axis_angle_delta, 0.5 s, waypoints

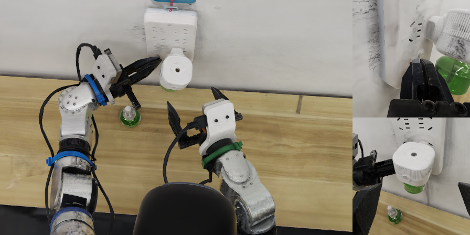R 318 21 251, 81 52 -26, 49 -85 -17, 81. L 397 101 212, 61 -79 0, -79 -61 1, 0. Camera 15 7 1175, 28 4 -96, 14 -99 0

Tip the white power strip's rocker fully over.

right position: 0.0 0.0 0.0; rotation: -0.38 0.93 0.01 0.1
left position: 0.7 -2.3 -0.1; rotation: 0.99 -0.07 0.16 0.4
